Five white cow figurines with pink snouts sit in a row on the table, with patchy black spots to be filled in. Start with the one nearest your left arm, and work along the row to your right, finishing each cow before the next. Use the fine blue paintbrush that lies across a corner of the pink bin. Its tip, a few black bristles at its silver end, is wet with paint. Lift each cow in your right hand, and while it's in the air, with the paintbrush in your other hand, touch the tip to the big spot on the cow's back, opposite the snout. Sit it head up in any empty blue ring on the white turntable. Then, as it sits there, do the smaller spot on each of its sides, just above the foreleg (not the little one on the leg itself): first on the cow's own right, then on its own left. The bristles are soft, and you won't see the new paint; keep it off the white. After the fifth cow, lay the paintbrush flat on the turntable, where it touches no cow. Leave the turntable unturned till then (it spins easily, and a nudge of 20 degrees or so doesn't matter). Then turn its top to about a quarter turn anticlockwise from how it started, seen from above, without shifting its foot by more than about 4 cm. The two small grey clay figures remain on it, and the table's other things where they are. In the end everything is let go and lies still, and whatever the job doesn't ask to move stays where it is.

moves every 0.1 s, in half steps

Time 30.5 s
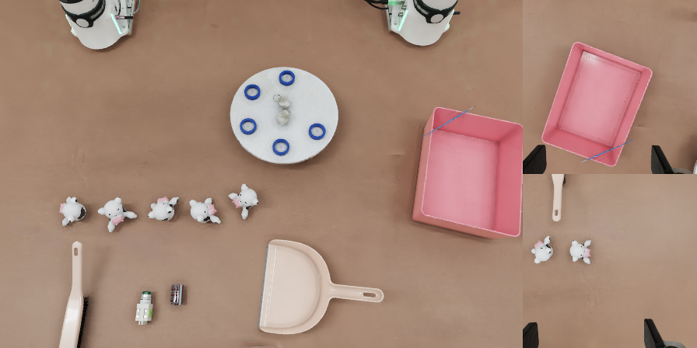C570 R351645328495600496400495502088e362597448 L625650326500600498400500491089e627598445

R507506500501496498500 L499508504501494498460
R513510499501494498500 L499514509502490497460
R546536497504478493500 L494550527504464491460
R575560495508466488500 L489582545507440483460
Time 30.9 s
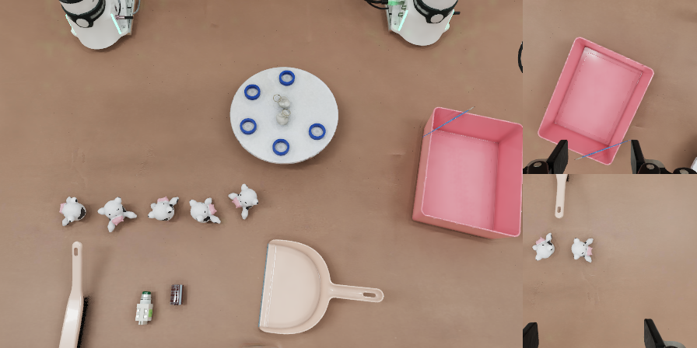C570 R353647328496600497400496497088e362598447 L625654327501600500402501481053e627598446

R612588491511450483500 L485620569506414473470
R632608487512440479500 L482642591506398466478
R643618485511434476500 L483652604502390458490
R644620486510432475500 L487654612497386454500
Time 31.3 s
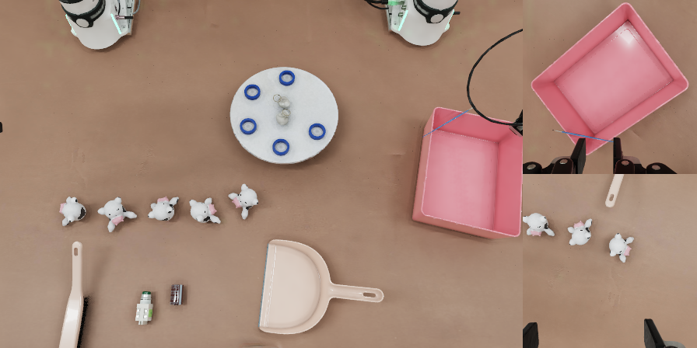C570 R372663327505600505406507467088e364599443 L621675337514599510426517435027e625598448

R643618488506432473500 L491648610490390450500
R599578492505454479500 L500602582490422462500
R599576492503454478500 L501598578486424459500
R564542495501468484500 L507558553487446469500
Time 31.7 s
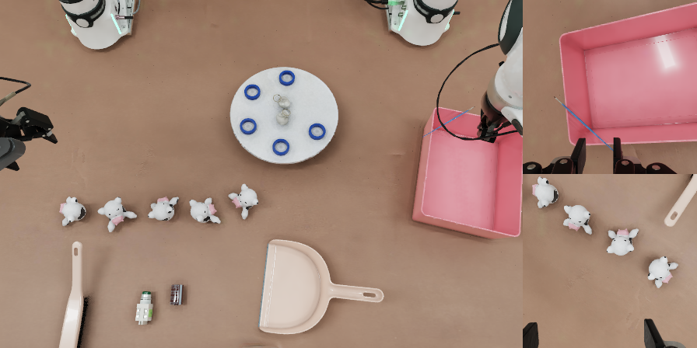C570 R389678326513598511419517444088e367602436 L618695349527595518468527409027e623597450

R585558492500460478500 L503574560483436464500
R564540495500472483500 L504554544486454471500
R589562493498462477500 L499580555483440464500
R567546494500472483500 L499562540486456471500
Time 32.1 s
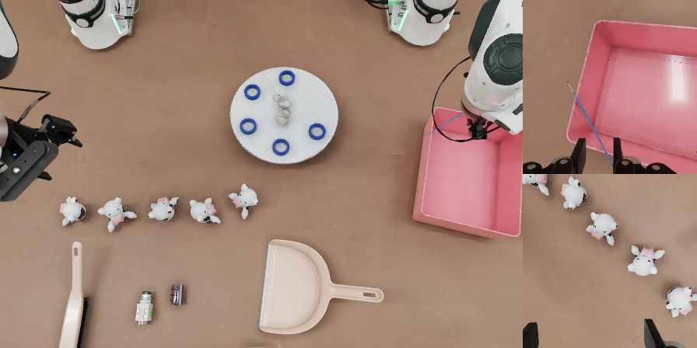C570 R400686325519597514432524430088e368604432 L617705357535591522501523403027e622597450

R589566493498462477500 L494586549481444463500
R567546494500472483500 L496566534484458470500
R589564490498462477500 L494588544480446462500
R566544492498472482500 L496566531486460471500
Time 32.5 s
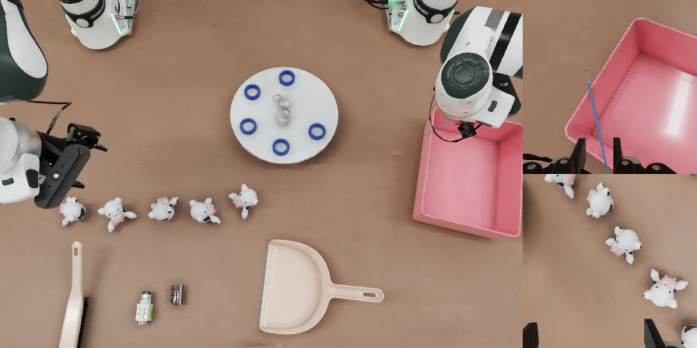C570 R410695325524595519448529420088e370607427 L616717364543587526530514406027e621599446

R591562487495462475500 L496566531484460470500
R612578484494454469500 L497564529483462472500
R636596481493444464500 L499546519484472477500
R648610477492440461500 L502528511490486483500
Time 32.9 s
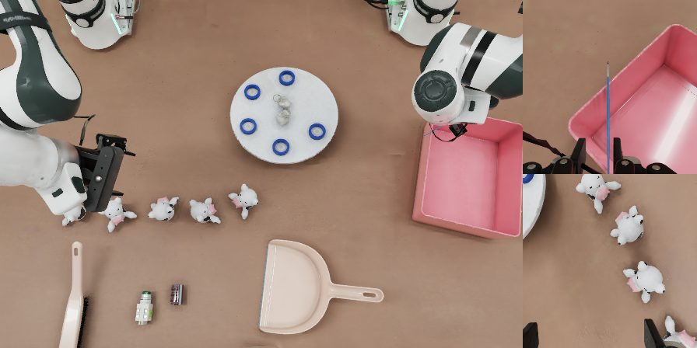C570 R426707325532592523473532409088e372613420 L614726369547583530549504413027e620600440

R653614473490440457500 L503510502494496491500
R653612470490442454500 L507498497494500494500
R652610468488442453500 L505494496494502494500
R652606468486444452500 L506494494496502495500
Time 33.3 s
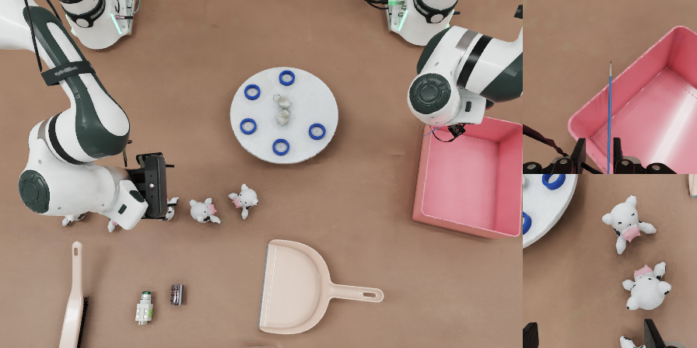C570 R447726324541586531510529405088e377627408 L615727369549582530550502414027e620601439

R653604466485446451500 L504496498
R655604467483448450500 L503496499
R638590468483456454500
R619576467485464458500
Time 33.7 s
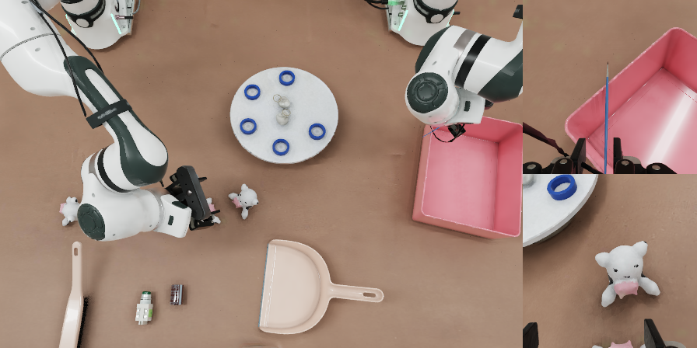C570 R467743323550578537540517410088e382646398 L615727369550582529550501413027e620601439

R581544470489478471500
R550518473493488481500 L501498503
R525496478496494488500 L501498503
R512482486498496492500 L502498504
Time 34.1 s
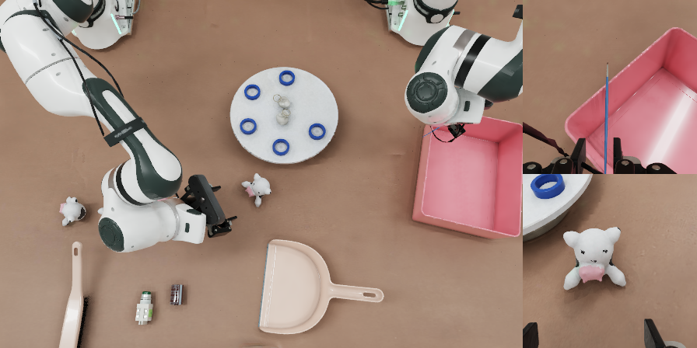C570 R475749320554575537547509412088e385657395 L615727369550582529550500413027e620601439

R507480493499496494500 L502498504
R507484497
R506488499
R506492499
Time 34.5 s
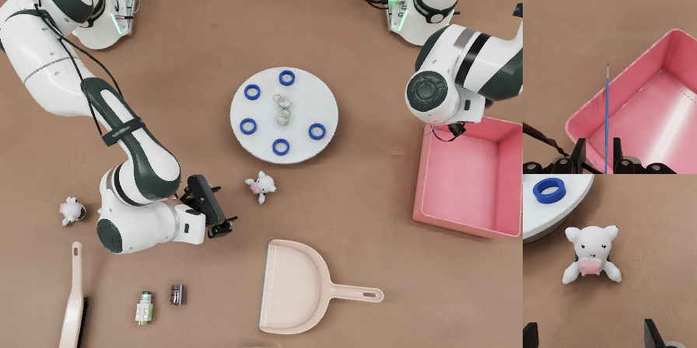C570 R475747320555575538549508413088e385658395 L615726369550582529550500413027e620601440

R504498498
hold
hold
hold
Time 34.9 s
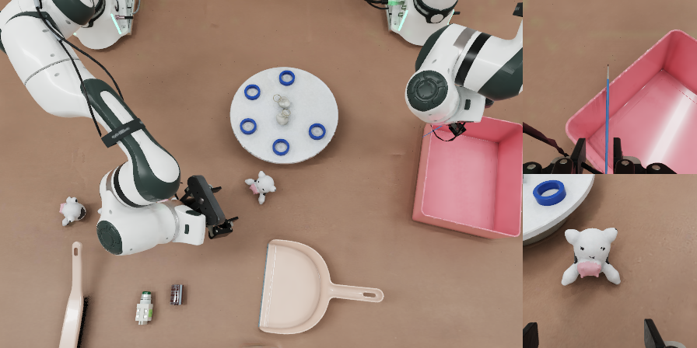C570 R476747320556574538549508413088e386659395 L615726369550582529550500413027e620601440

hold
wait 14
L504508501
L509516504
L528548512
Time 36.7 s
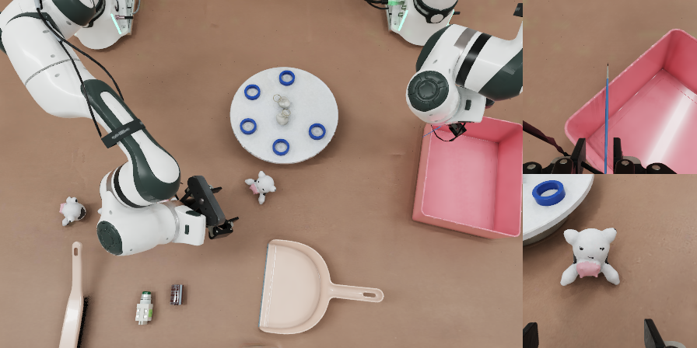C570 R476747319556574538549508413088e386659395 L616727370550582529550500413027e620601440

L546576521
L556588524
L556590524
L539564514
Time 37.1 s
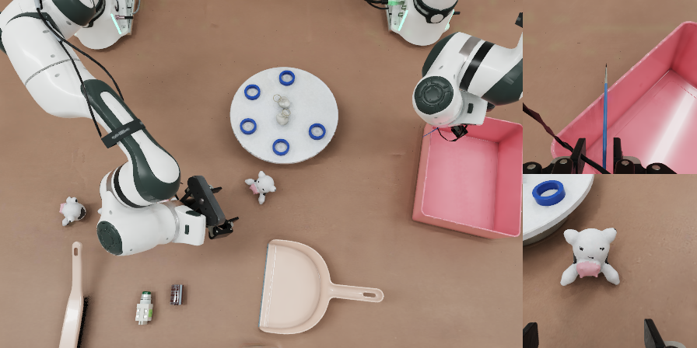C570 R476747319556574538549508413088e386659395 L622738374549582529549501413027e621601438

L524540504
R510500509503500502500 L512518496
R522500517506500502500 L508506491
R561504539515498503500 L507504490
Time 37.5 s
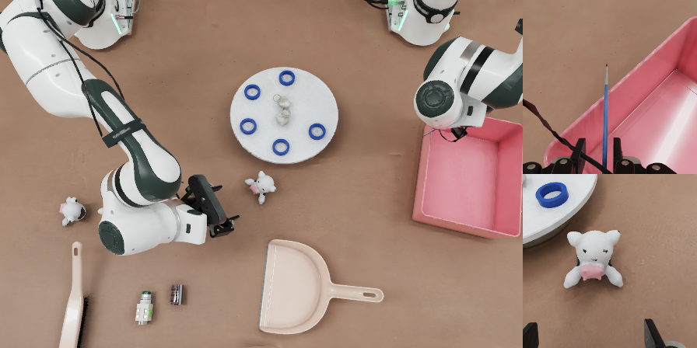C570 R477747322555573540550510414088e387660395 L624741375549582529550502413027e622602436

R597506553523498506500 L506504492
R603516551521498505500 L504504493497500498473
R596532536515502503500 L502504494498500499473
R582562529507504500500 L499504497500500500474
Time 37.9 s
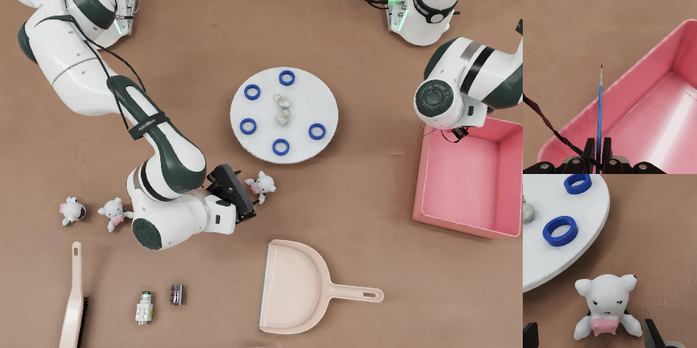C570 R490746332551571549552520417088e395667397 L625741374550582528549500413007e622602436

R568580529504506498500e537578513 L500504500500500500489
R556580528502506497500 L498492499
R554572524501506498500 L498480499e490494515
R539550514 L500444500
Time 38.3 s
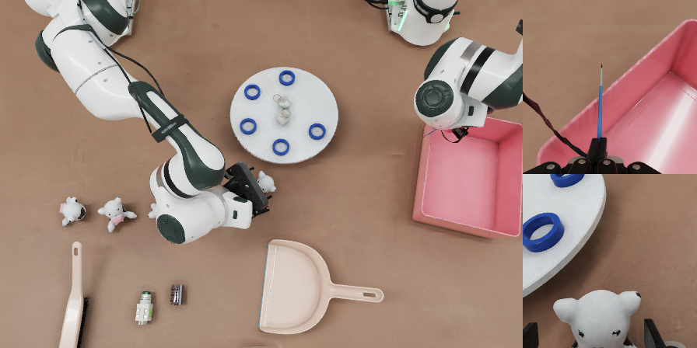C570 R497757338551570551552522418088e399674398 L625741373550582528550499413003e622602437

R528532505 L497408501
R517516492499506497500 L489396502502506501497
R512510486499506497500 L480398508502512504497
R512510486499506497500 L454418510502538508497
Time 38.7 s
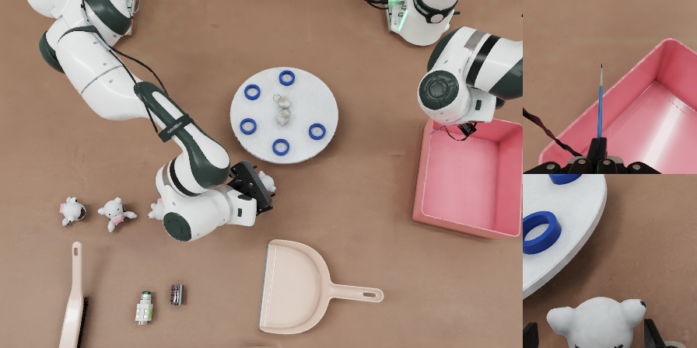C570 R499758339551570551552522418088e400675399 L625731371553581524546497411003e621600442

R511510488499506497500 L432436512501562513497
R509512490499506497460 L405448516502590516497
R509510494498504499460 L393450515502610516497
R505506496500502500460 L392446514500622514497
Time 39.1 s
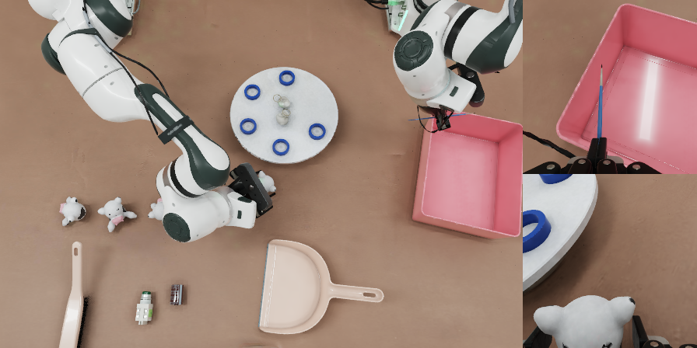C570 R500760338553569549551521416063e400677399 L610726369551586503504501400003e619597454

R503500499500500500460 L396440512500626514497
R501498498500500500460 L400438509503626514497
R501498503500500500460 L402438506504628512497
R499492504499498502460 L401440503507628512497
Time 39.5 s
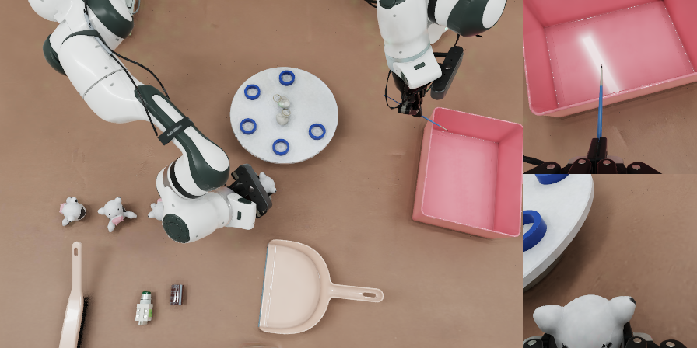C570 R500760337553569549550521416052e400678399 L592719368536590475442501419003e621595469

R499486504499498502460 L398444504509626511497
R500456507 L396446504512626511497
R498424511 L389450507515624510497
R502402533493500500490 L385450507516624508497
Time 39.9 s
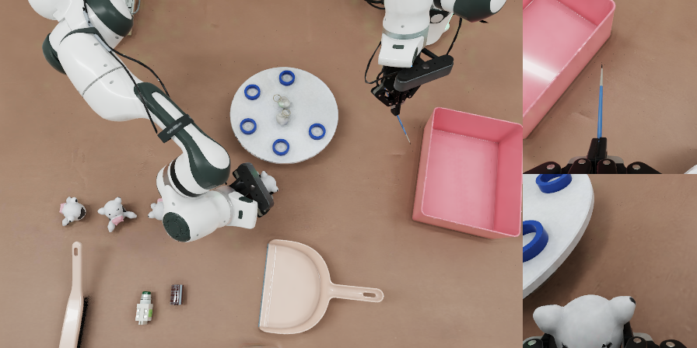C570 R502756337554569548550519416052e400674399 L576713366512593464404502472003e626595475

R495404554490500500490 L418462510511586505497
R491394593483500500490 L415460508512588503497
R474416599487500501490 L441468506509560504497
R459402600489498502490 L420462501512576503497
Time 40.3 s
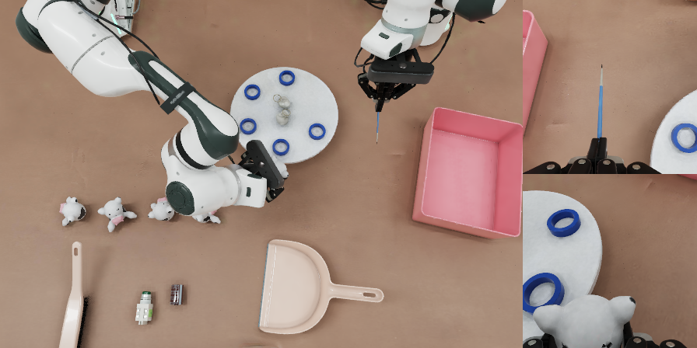C570 R508742343556572541549511414052e397654401 L566710367498594467401502514003e629595473

R447390592491500503490 L406460497513590502497
R446416565494500501490 L417468497513574502497
R450412546 L407468495514584497497
R454408529 L397468496516596494497
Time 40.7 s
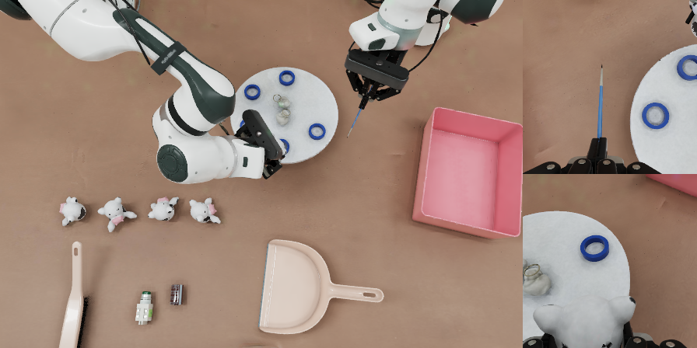C570 R506727350554574539550508414052e393637406 L555705366487596475416502553003e630595469

R463420519 L385464495517608492497
R467430516 L380462492516610491497
R470456519 L391476487513586492497
R472476520 L403490483511564495497
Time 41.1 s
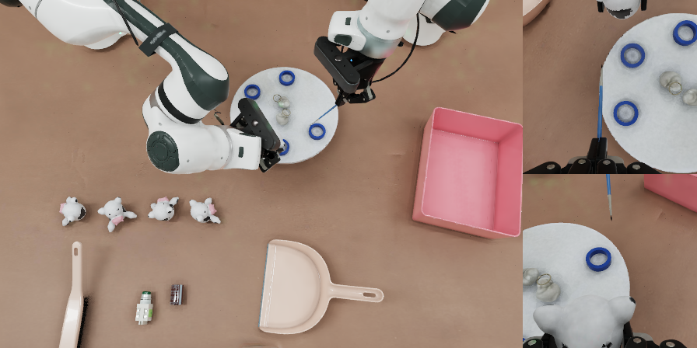C570 R505718350555575538551506414052e391632409 L540701365483598488452503588003e623596460

R472490520504504501490 L417508483508538498497
R473494518504504501490 L429520484509522501497
R473494518504504501490 L449514490508512503497
R473492515504504501490 L462504496507506504497
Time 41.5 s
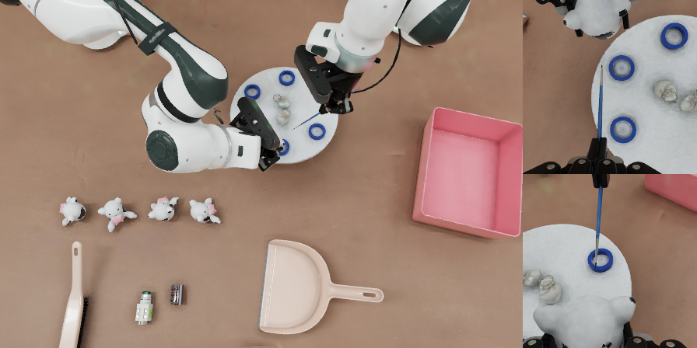C570 R505717351555574538550507414052e390631409 L533705362485598491462502592003e615597454

R474494514 L473492501506504506497
R480500515 L479484505506504506497
R486510517 L483482508506504506497
R495514514 L484484509506504506497
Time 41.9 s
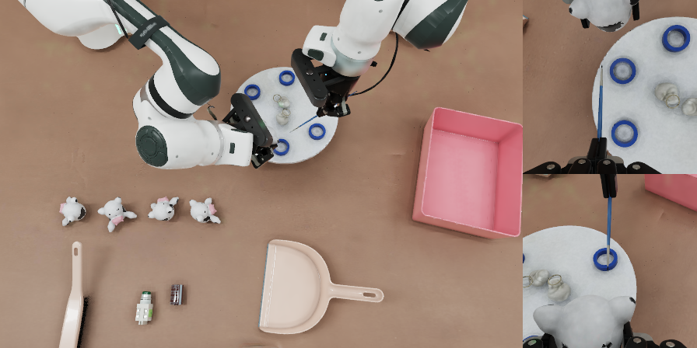C570 R502715352555574538548509413052e388627411 L531705361485598491462502592003e613598453

R500514507 L483484510506504506497
R504510498 L487486508504504505497
R506504494 L493490507
R504502493 L499494504
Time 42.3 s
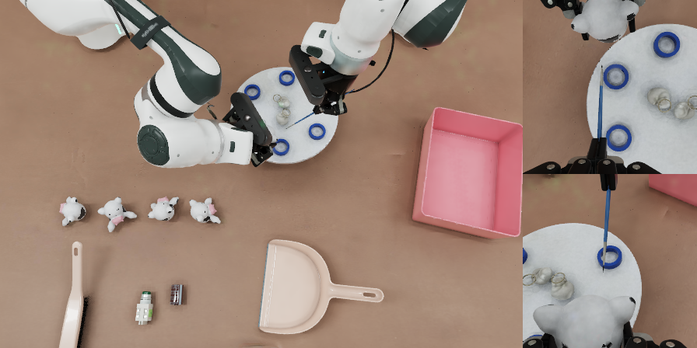C570 R501717353555574539549509413052e388627411 L529704362482598493464500593003e613598453

R504500493 L502498504
R506500494
R506500494
R508500496
R508500496
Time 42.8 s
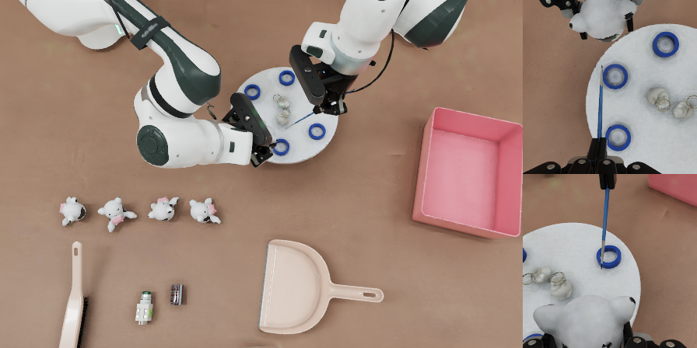C570 R501717353555574538549509413052e388627411 L529704362482598494464500593003e613598453

R507500497
R505502496
R504502498
R501504498
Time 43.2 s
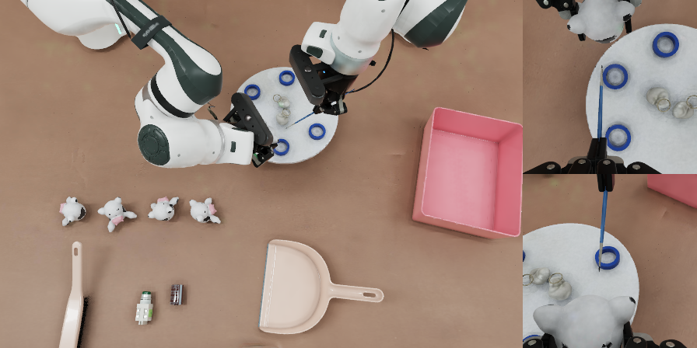C570 R502717353555575538549508413052e389627411 L529704362482598493464500593003e613598453

hold
hold
hold
hold
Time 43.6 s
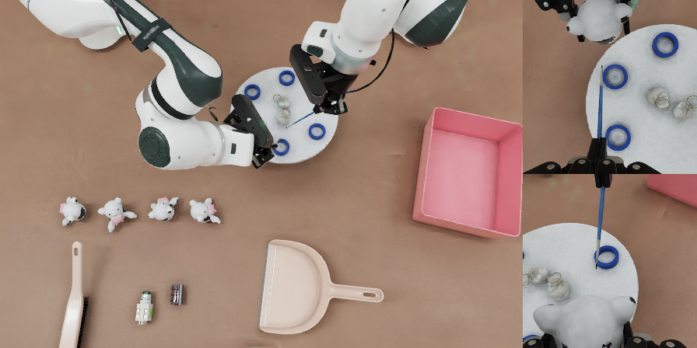C570 R502717352555574538549508413052e389628411 L529703362482598493464500593003e614598453

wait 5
L495502497
L492502494
L481508489
L469514482
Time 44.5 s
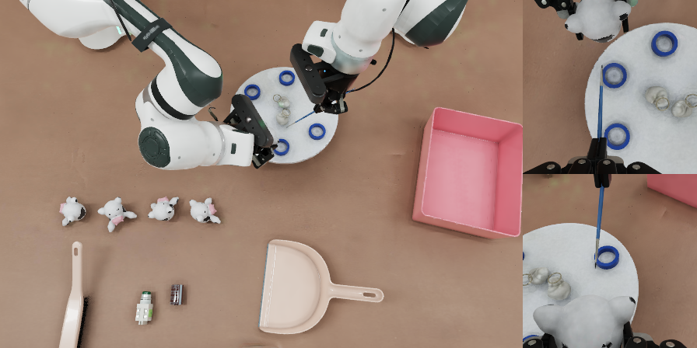C570 R502717352555574538549508413052e389628411 L529704363482598494464499593003e614598453

L461518479
L456522473
L460520470
L467518470
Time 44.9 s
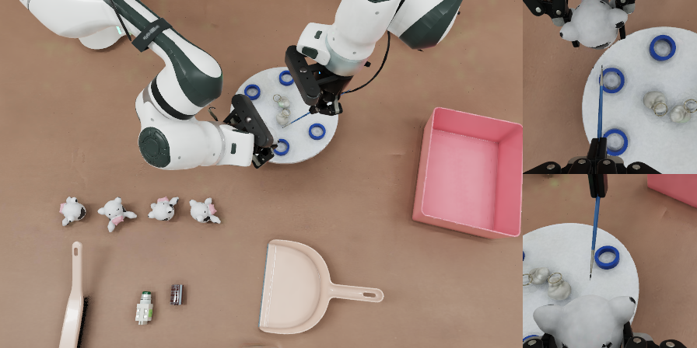C570 R502717352555574538549509413052e389628411 L527705362482598494464499593003e612598452

L472514474
L477510477
L480508479
L479508481
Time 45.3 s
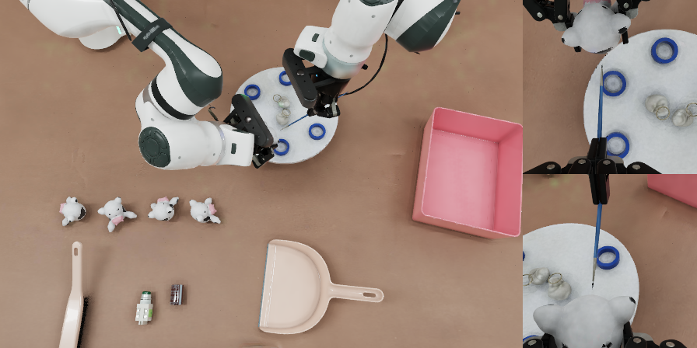C570 R502717353555574538549509413052e389628411 L526705361482598494464499593003e610599451

L482508483
L487508487
L493506493
L498502496
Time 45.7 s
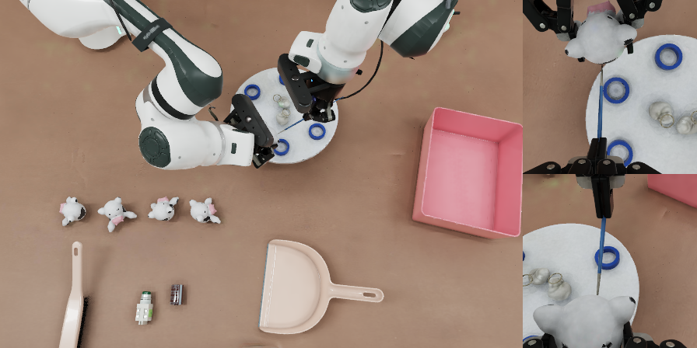C570 R502717353555574538549509413052e389628411 L523707359482598493464500593003e608600449

hold
L503496502
L499498502
L496502499
L496502499
L496502499
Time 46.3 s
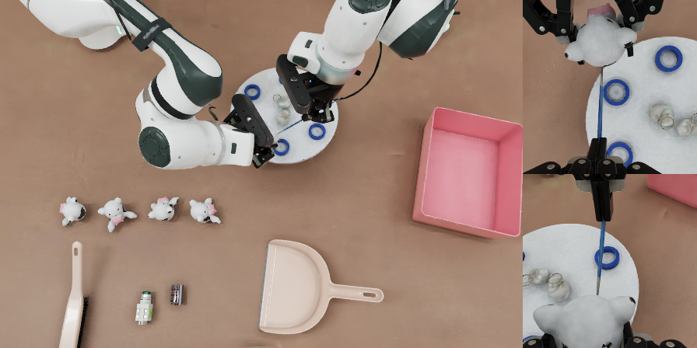C570 R502717353555574538549508413052e389628411 L523707359482598493464500593003e607600449

hold
hold
hold
hold
hold
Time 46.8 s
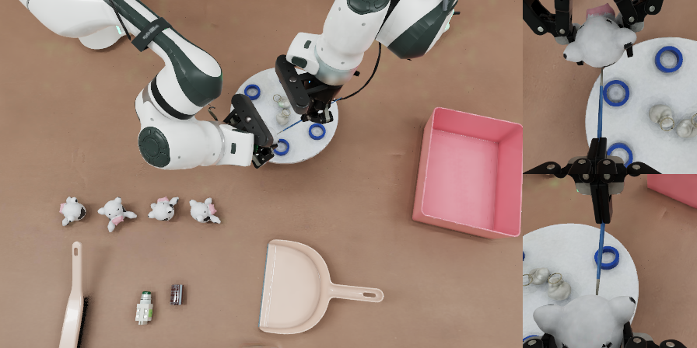C570 R502717352555574538549508413052e389628411 L522707359482598493464500593003e607600449

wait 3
L512494503
L523488508
R500500500 L550476519
L576464530
R509500504500514510490 L585464538
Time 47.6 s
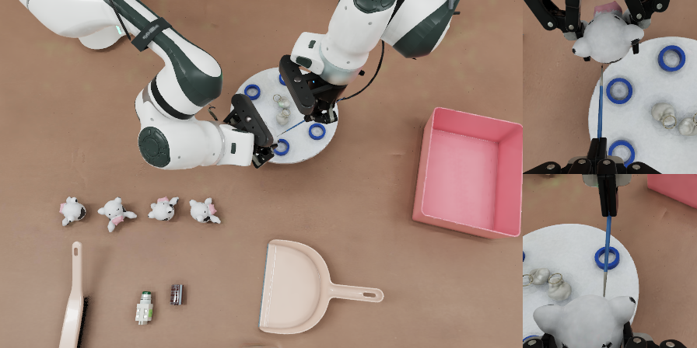C570 R502717352555574538549509413052e389628411 L525705358481598493462499593003e609599450

R517502507499526519490 L588468545
R534502514498552535490 L595480552501506496497
R546506521494574549490 L600492555500508493497
R554508527487592554490 L626504563500510490497
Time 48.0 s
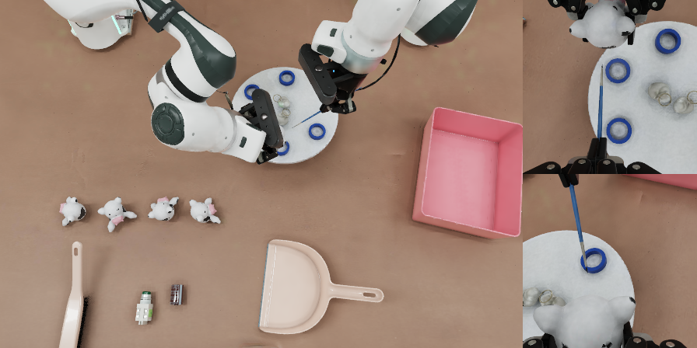C570 R508717354551582527521518404052e393624416 L535703363481598494461498592003e617597455

R550506529483594551490 L645508571500510490497
R533500520483574537490 L621504560500510493497
R525500512481574528490 L633502571500510493497
R511500495485556519490 L600498555499510494497
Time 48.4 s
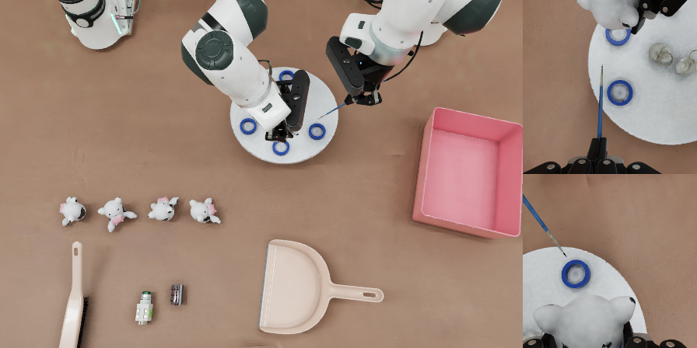C570 R516717360540592503477513404052e402619428 L550704369484599495462498593003e626595462

R516504494482564519490 L621502567500512493497
R516502494484552513490 L594500554499510494497
R529500500478562512490 L613504562499510494497
R529496503478552507490 L587502549499510494497
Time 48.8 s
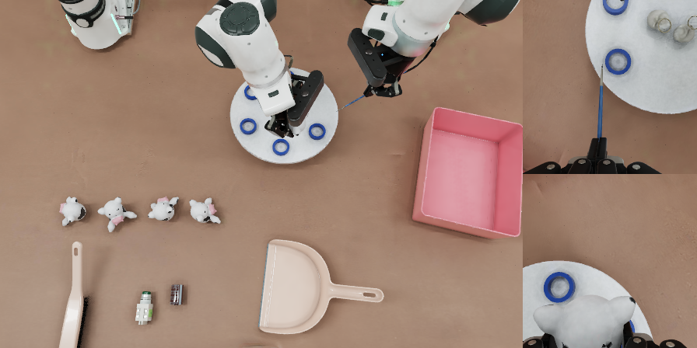C570 R518718360530594487447505415052e407618435 L562705374485599496464498593003e634595469

R535496509475560505490 L607504560499510494497
R532494507479550503490 L583502549499510494497
R537494506474560499490 L587502549498510496497
R535494502473550497490 L564500541498510496497
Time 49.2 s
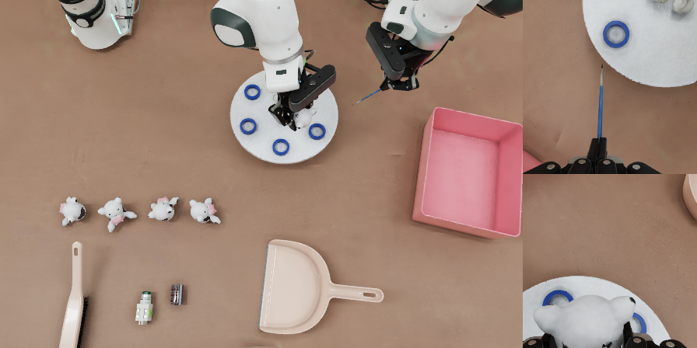C570 R522718363522593471423498436052e413618443 L572706379486599497465498594003e641597475

R547498502467560495490 L572500544498510496497
R545500501472548495490 L557500536498508496497
R557500502466556489490 L553500533498508496497
R555498496468542490490 L540500527498508496497
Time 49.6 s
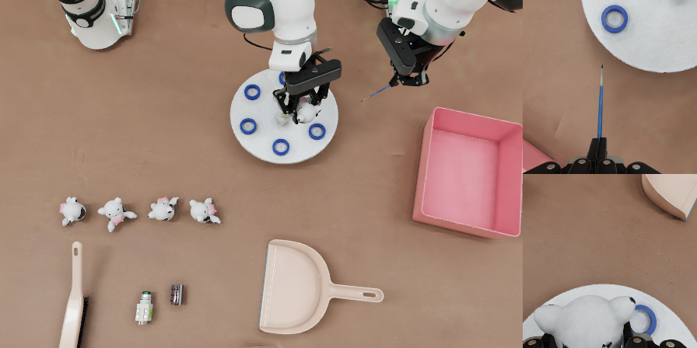C570 R525718366513589456407496462052e419620451 L577706381487599497465498594003e644598479

R564494498458558486490 L540500527498508496497
R568504500458558484490 L535500523498508496497
R571512502455558481490 L531500521498508496497
R567536501461536486490 L529500522498508496497
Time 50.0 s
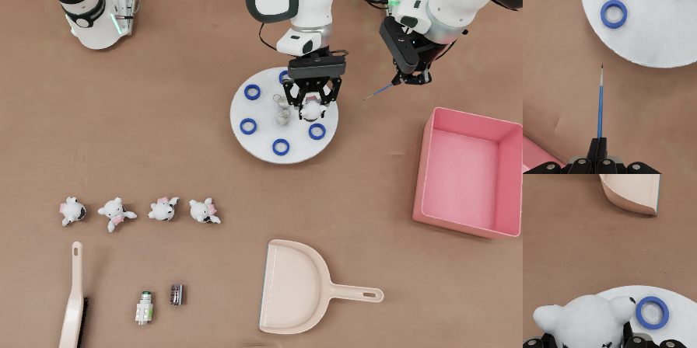C570 R529721368503581442400500495052e427627459 L578706382487599497465498594003e645598481

R557558495468518493490 L525500520498508496497
R543570486475504498490 L525500520498508496497
R537570481481498499490 L525498520498508496497
R536550483483494500490e530558499 L520498516497506498497
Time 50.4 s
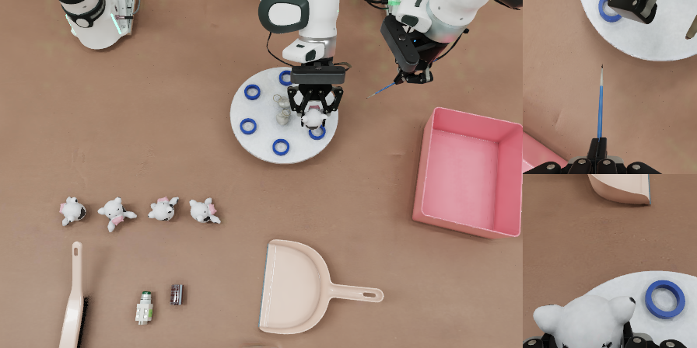C570 R530734368499578437400501504052e433636462 L580707383489599497467499594003e646599482

R539532488484492499490 L514496512
R542512492487490498490 L507496507
R541502496489490498490
R540498498489490498490
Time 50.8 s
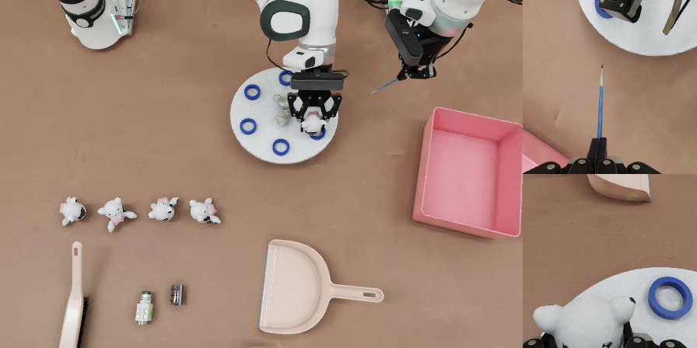C570 R530738367498576436400501504052e435640461 L582706385488599496468500595003e649600485

R539500500489490498490 L499502494
R539502500489490498490 L499504494
R539504500491490499490 L499504494
R537502499491490499490 L499504494
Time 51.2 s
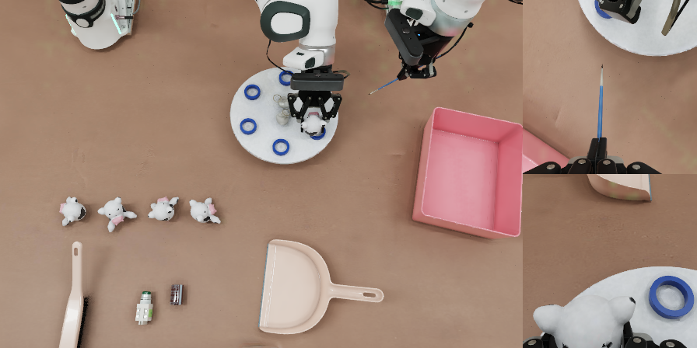C570 R530739366498576435400501504052e435640461 L582706385488599496469500595003e649600485

R537502499491490499490 L499504494
R537502499491490499490 L499504494
R537502499491490499490 L499504494
R537502499491490499490 L499502494
R537502499491490499490 L497502493
R533502501491492499490 L497500493
